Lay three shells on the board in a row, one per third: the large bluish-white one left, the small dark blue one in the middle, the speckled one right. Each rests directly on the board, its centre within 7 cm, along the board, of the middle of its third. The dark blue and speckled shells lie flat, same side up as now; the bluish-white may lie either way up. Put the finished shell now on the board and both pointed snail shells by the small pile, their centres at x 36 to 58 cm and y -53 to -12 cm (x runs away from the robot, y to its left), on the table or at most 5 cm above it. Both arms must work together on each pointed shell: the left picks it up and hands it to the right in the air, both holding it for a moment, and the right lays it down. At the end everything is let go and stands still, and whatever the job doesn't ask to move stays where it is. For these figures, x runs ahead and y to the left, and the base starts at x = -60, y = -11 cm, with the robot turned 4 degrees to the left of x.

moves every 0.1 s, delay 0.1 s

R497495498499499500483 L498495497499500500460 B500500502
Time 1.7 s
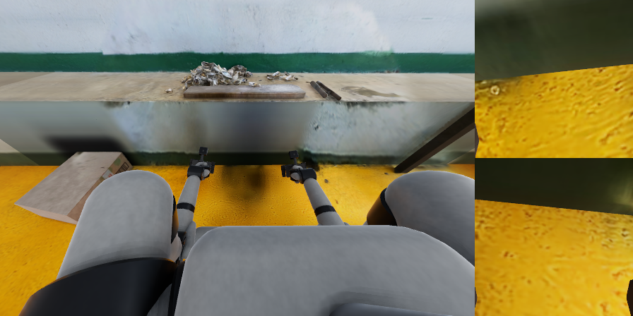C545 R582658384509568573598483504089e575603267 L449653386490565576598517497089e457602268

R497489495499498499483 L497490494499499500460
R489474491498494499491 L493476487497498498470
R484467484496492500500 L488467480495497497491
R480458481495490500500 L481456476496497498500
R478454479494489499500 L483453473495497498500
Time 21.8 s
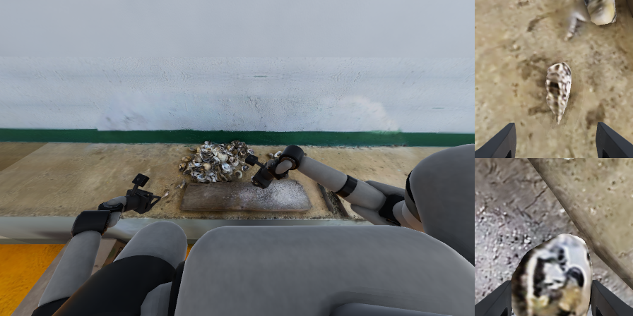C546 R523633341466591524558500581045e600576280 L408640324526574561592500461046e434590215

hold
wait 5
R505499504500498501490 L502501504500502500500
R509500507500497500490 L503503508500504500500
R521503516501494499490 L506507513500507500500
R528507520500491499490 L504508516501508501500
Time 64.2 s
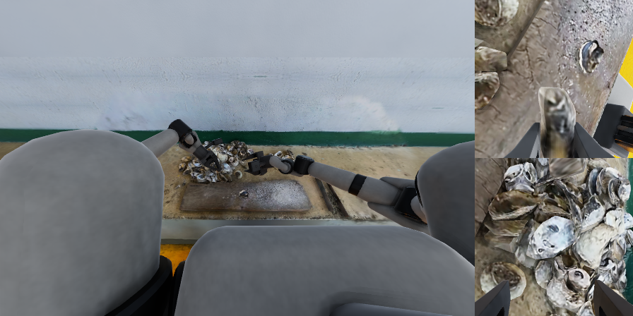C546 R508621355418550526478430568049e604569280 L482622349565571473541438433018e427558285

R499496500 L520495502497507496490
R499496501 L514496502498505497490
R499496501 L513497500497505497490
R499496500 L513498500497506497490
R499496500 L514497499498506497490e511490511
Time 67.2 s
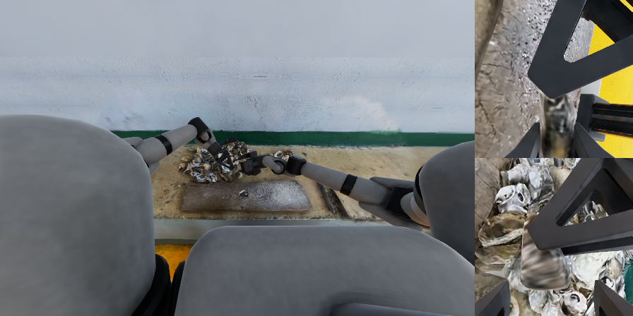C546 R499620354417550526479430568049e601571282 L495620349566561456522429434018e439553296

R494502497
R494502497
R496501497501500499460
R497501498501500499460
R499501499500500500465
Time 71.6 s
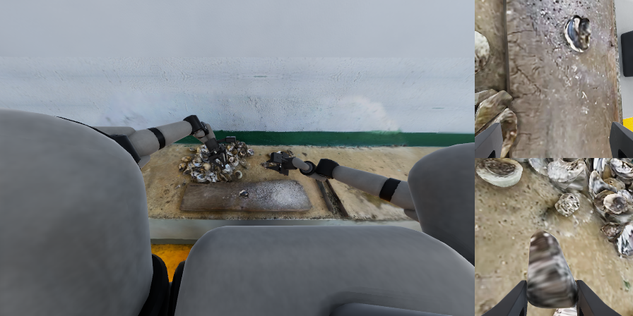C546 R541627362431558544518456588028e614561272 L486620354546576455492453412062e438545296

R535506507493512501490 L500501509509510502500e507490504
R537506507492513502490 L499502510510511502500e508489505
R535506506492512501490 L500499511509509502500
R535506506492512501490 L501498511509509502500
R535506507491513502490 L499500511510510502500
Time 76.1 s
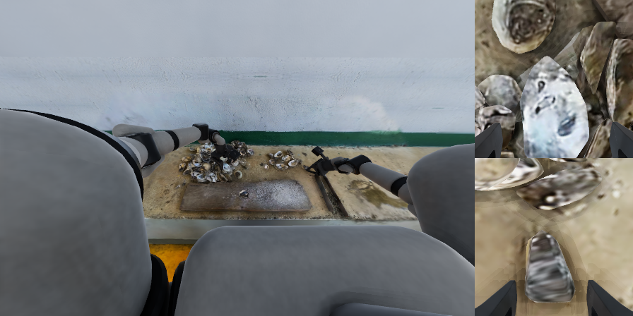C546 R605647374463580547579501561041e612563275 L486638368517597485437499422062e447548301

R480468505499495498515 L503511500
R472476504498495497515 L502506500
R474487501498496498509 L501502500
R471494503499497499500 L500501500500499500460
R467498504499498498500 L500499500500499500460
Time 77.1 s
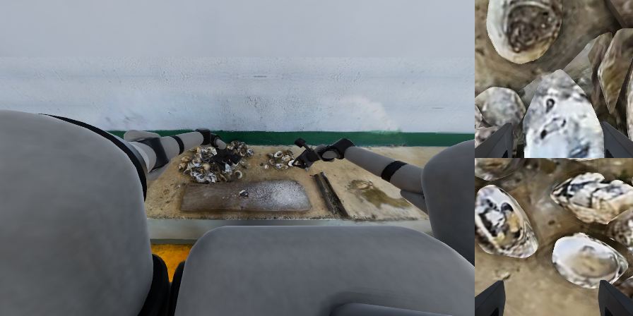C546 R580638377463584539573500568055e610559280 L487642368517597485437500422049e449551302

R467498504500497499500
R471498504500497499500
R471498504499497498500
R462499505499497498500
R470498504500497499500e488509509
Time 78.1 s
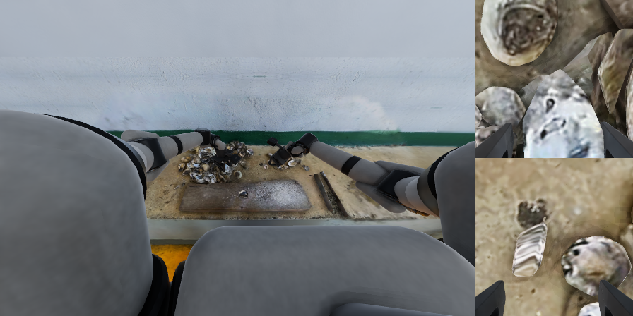C546 R546639380461586533567502575055e596567290 L486642367517597485437499422049e447549301

R472500504500498497500 L498475496499497499490
R462500505499496498500 L497468496500497498460
R470498503500497499500 L496480497499498499460
R474497504500498498500 L489488486497496498460
R471499504499497497500 L483489477496493497460
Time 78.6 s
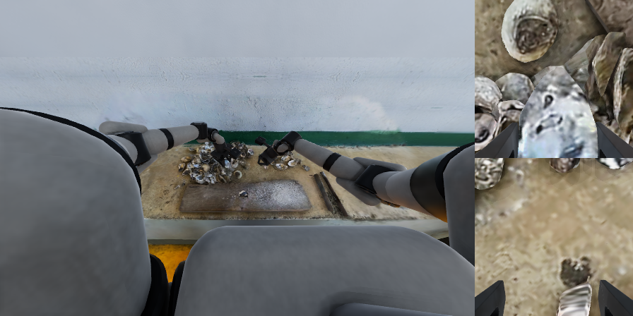C546 R534640381463588530565501576055e587568295 L486632365522597485441501419043e441543297

R463500504499497498500 L479487475497492497490
R468496503500497500500 L484487488499493498490
R477497503500497499500 L486489488499494498490
R484500503500498497500 L489494484498494497490
R484500502 L490496483498495497490
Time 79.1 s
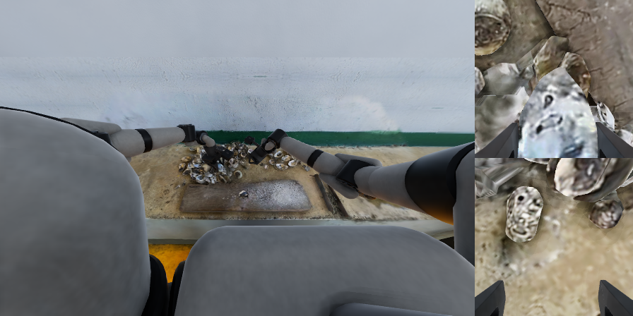C546 R522641383464589528562501578055e578569300 L479628354528595484450500414043e432538290

R482498501 L488496489498495498490
R487498501 L493495491498496498490
R492499501500499498500 L496495492499496498490
R496499501 L498497495
R495498501 L496497496
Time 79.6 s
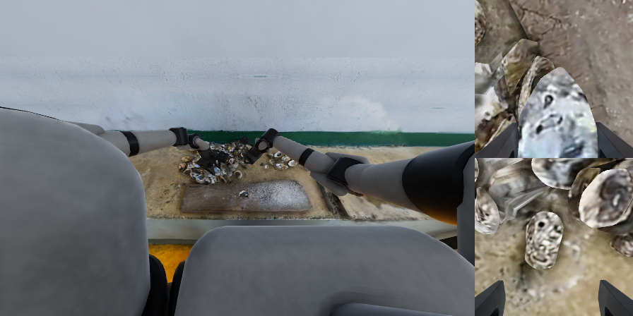C546 R515640383464589527562501579055e573569301 L475628350532593484455499411043e428536286

R495499501 L497496495499498499490
R494500501500498499500 L497496493499497498490
R493499501 L496496493499497498490
R495498501 L497497496
R496497501 L499497499
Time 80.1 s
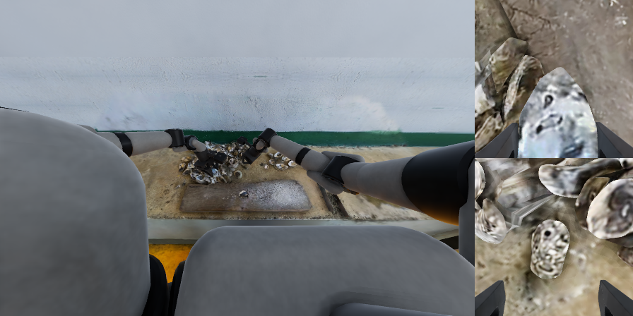C546 R512641383464590526561502579055e571568302 L473627348534593484458499409043e426535284

R500498501 L501498500
R501499501 L502498499
L502498500
L502497500
L502497499
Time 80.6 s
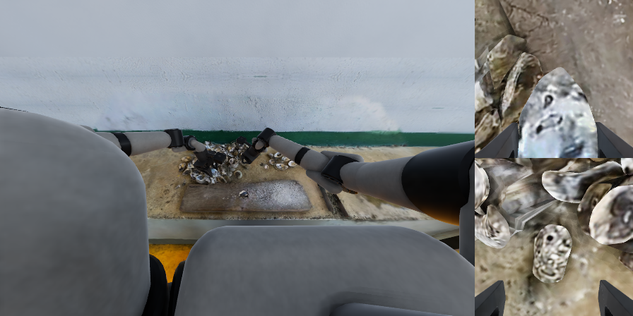C546 R512641383464590526560501580055e570568303 L473627348534593484458499409043e426534283

L501498499
L501498499
L501498500
L501498500
R498501502500502499489 L499499497500498499490
R497503503500504499489 L497501494499496498490
R493507505500506499493 L491506485498491497490
R492511506500508500500 L486509480498488495490
R493518502499507500500 L481515473497485494490
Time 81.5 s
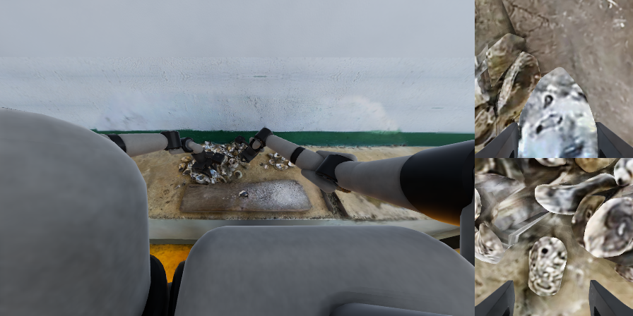C546 R510642386467590529565499576044e565568303 L471628344539591487467501406043e424534280

R493520501498505500500 L479518472497484493490
R497513501499503500500 L486512480497489496490
R497508500 L489515483498493497490
R499509500 L492520483499493496490
R500508500 L494516486499495496490
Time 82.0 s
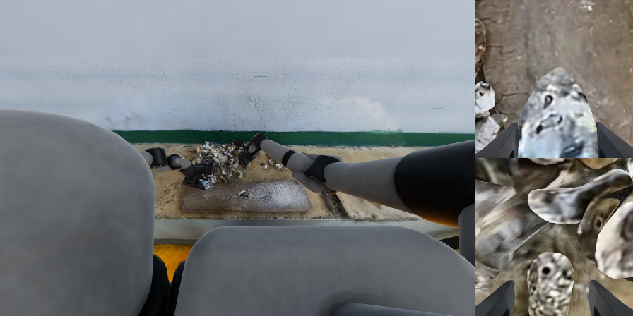C546 R508649386469590530568499573044e559570304 L464636335548588494485501401043e419535274

R501508498 L493520486498497499490
R500506499 L494521493499498499490
R499503499500501501460 L496516496
R500502498499501501460 L501511496
R501501498499501500471 L503502501
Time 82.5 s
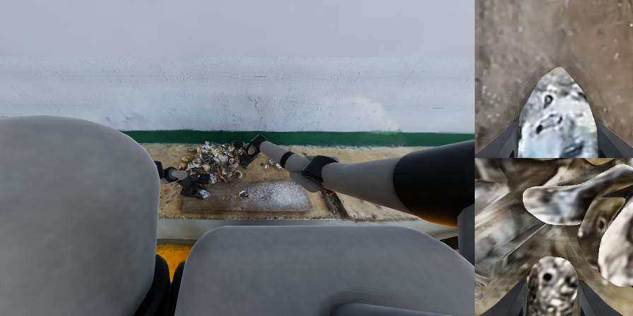C546 R509651386469590530568499573029e558570304 L461645329549587492488498401043e419539273

R500501498499501500473 L502500503
R500501499500501501473 L502499502501500500515
R500500499500501501473 L501499502501500500515
R501502498 L501499502501500500514
R501501499
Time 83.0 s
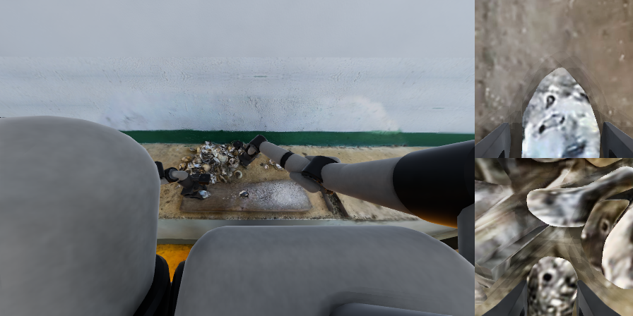C546 R508651386469590530568499573028e558570304 L461646330549587494489499401055e419539273

R501502499
R501501498
hold
R501495499
R502488499
R501482499
R502481500
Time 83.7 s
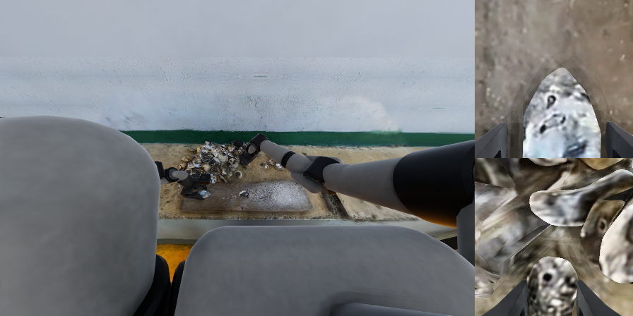C546 R508648386469590529569500573028e560570304 L461645330549587494488499401056e419539273

R502482501
R502485501
R502489500
R502493500
R502493500
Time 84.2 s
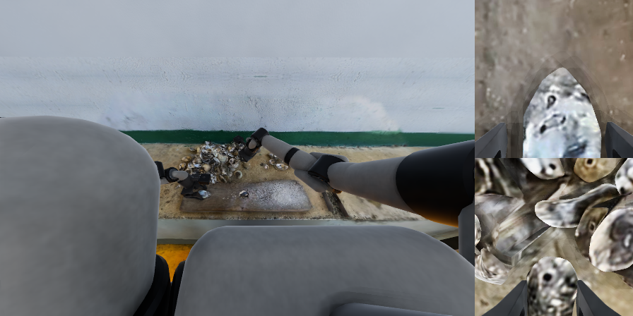C546 R509642386469590530569500573028e563569304 L461645330549587494488499401056e419539273

R501492499
R501490500
R501490500
R501492500
R501496499
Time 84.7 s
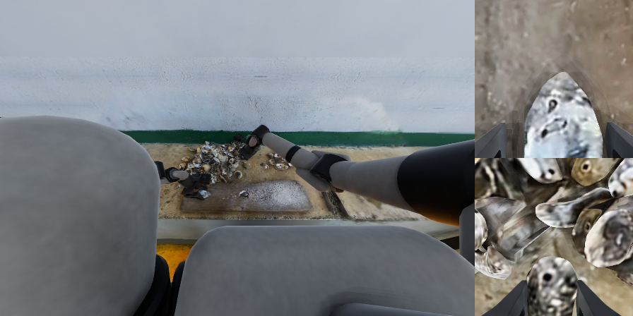C546 R509638386469590530569500573028e564569304 L462645330550587494488500401056e419539273

R501499499
hold
hold
R505499494499499500490 L500492500
R509498490499497500490 L500486500
R519499482499493500490 L496474500
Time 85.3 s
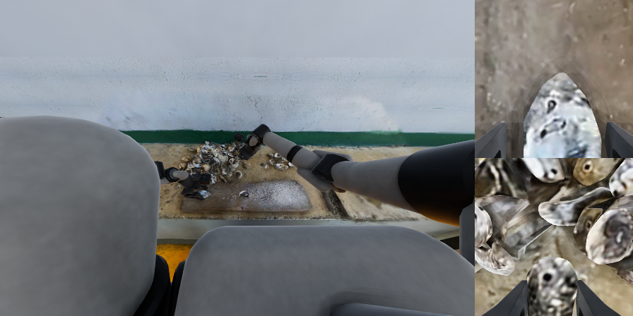C546 R510637385468590530567499574028e568568303 L462644330550587494488500401056e418537272

R526500475499491500490 L492464502
R527501477499492499490 L490466503
R528500478500492499490 L489470502
R526499474499490500490 L490472499
R526496472499490501490 L489472499
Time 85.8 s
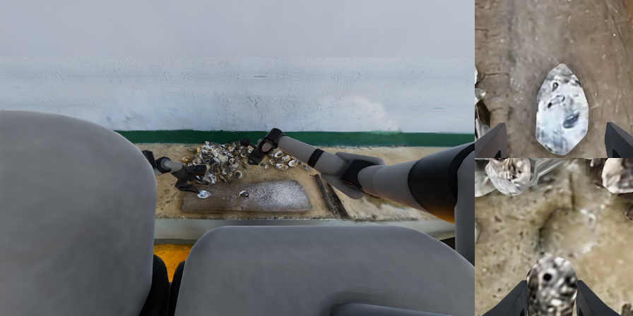C546 R520637373464590523553500585028e584566297 L458630331549587494488499401056e417529268

R524498481500494500490 L492477502
R523497481500493500490 L496484501
R521496476500490500490 L499487500
R526496472499489500490 L498487500
R525498482500493499490 L498489501
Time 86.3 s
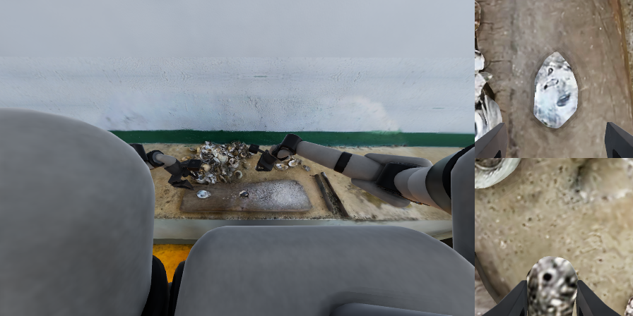C546 R531636361460590516539501592028e598560290 L455623331549587494489499401056e416525265

R524497482500493499490 L500493500
R522495477500490500490 L502495500
R526495473500489500490 L502496500
R526498483501493499490 L502496500
R524498482500493499490 L502496500
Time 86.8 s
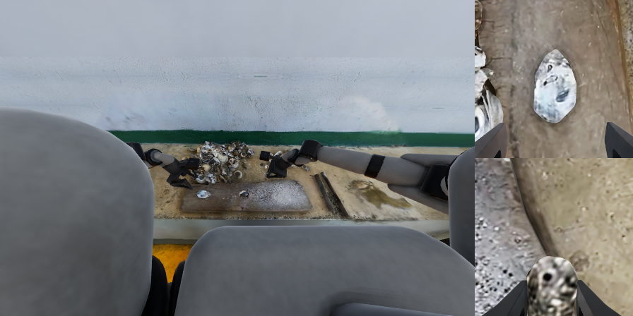C546 R541636351458590511526501597028e608552283 L454623331549587493489499401056e416524265

R522497477500490500490 L502496500
R526497472500489499490 L502496500
R524498482500494498490 L502496500
R519503484500495499490 L501497500
R514506484501493501490 L500498500
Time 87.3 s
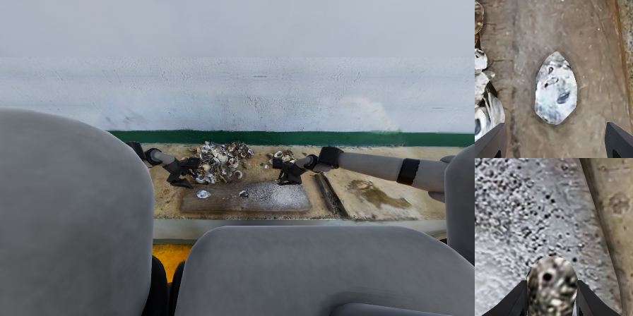C546 R553635341458590505511500599028e615544275 L455622331549587493488499401056e416524265

R515509481500494500490
R515510483499496499490
R509511488
R505511493
R504511494
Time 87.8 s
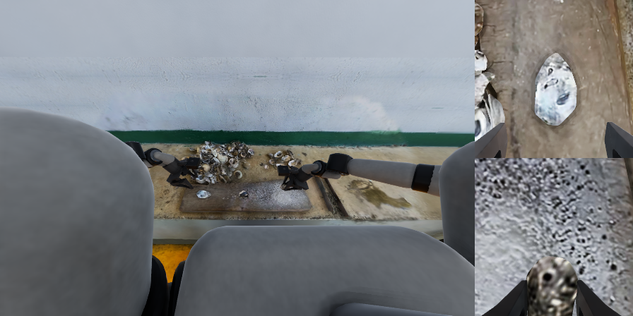C546 R557639335457590502504499600028e617543271 L455622331549587493488499401056e416524265

R504510495
R503508496
R503508496500499500490
R502506497
R502506498
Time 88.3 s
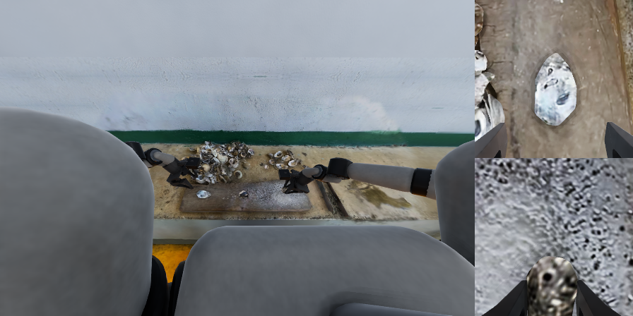C546 R559643334457590502503500600028e617544271 L455622331549587493488499401056e416524265

R500507498
R500505498500500500515
R499503499500500500515
R500501500500500500514
hold
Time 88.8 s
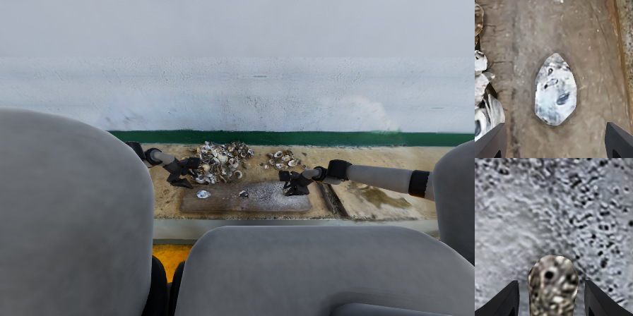C546 R559644333457590501503500600040e617545271 L455622331549587493488499401056e416524265

hold
hold
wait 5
R500492500
R500486500
R503469501
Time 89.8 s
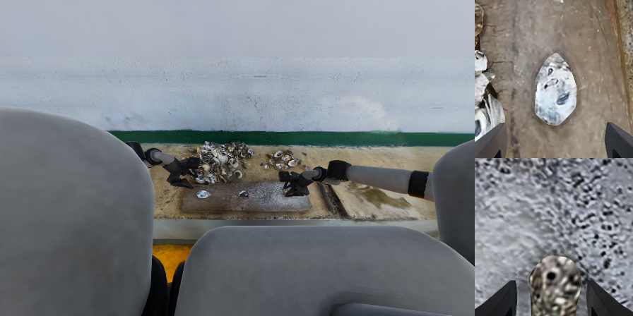C546 R559644333457590501503500600041e617543270 L455622331549587493488499401056e416524265

R508455501
R514448501
R517450501
R514463501
R508474500
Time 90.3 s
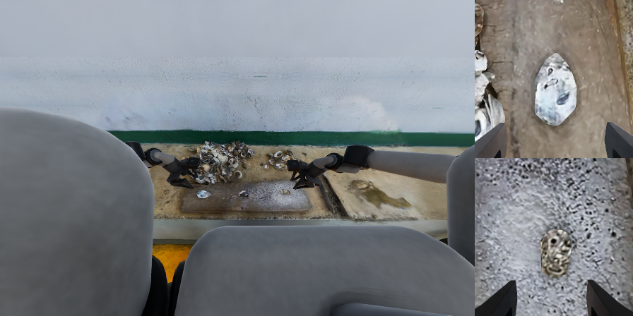C546 R565624333458591501503500600041e619531265 L455622331549587493488499401056e416524265

R503486500
R498492500
R498495500
R499495500
R498495500
R498495500
R498495500
R498495500
R498495500
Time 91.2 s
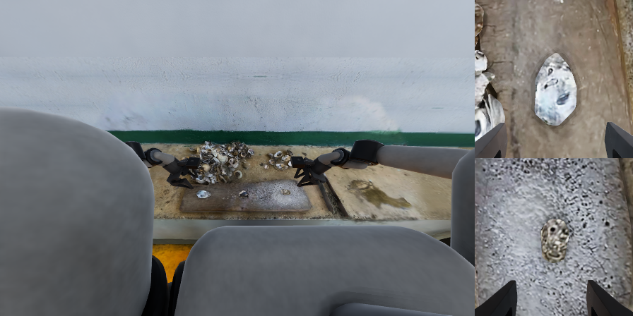C546 R565621332458591501503500600041e620528264 L455622331549587493488499401056e416524265

R499497501
R500498501
hold
hold
hold
